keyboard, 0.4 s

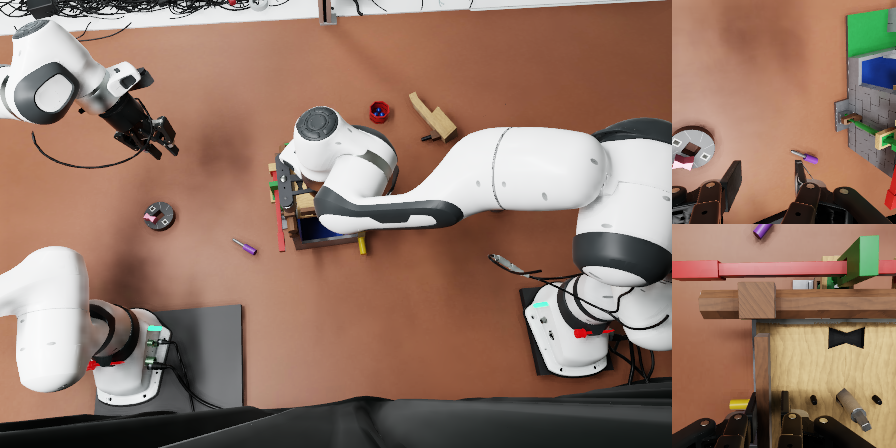R -34 983 413, 1 100 0, -14 0 99, 22. L -409 941 533, 36 91 -19, 93 -38 -3, 48. Camera 1171, -1 94 35, 100 1 0

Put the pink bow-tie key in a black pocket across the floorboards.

R> d2 r24 s1 e1 x1 L> a30 f30 s22 i1 e6 j5 x1
